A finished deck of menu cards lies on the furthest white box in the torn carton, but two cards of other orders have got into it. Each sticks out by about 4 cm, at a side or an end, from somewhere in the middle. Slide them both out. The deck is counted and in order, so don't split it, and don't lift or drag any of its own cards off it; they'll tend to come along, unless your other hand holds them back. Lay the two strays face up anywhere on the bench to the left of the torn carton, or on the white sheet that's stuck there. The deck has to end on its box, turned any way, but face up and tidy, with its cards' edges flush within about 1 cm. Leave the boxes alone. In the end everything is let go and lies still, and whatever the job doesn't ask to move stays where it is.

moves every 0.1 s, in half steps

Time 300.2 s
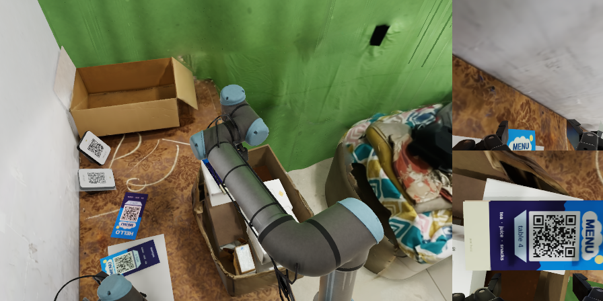C551 R507747443505600503452500588087 L390789340430554547476420555079

L500490500500500500514
L500494500
L500496502
hold
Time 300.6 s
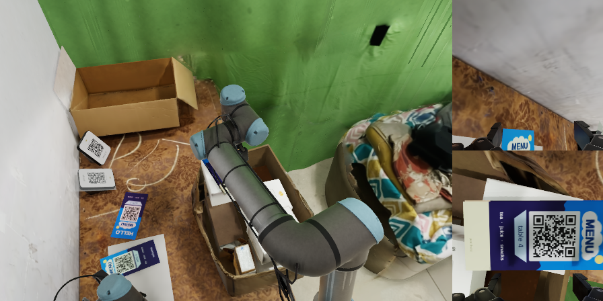C551 R507747443505600503452500588087 L390788340430554547476420556088

hold
hold
hold
hold
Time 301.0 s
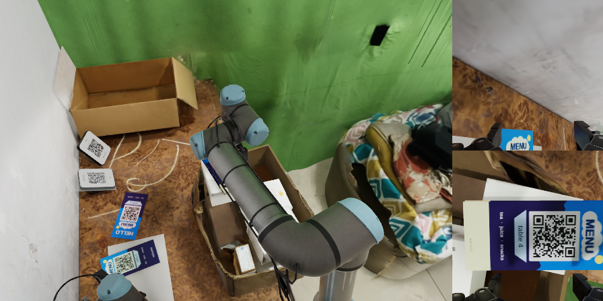C551 R507747443505600503452500588087 L390787341430554547476420555088

hold
hold
hold
hold
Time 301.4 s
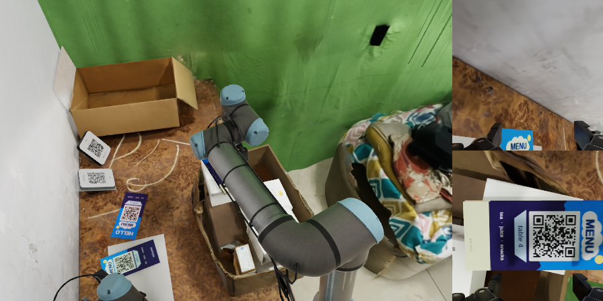C551 R507747443505600503452500588087 L390788341430554547476420555088

hold
hold
hold
hold
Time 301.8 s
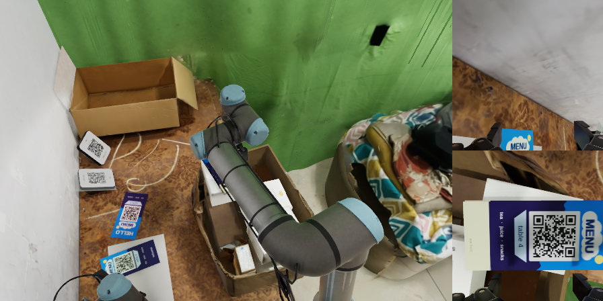C551 R507747443505600503452500588087 L390788341430554547476420555088

hold
hold
hold
hold
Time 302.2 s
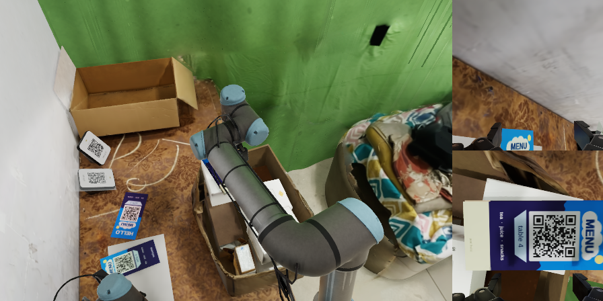C551 R507747443505600503452500588087 L390788341430554547476420555088

done
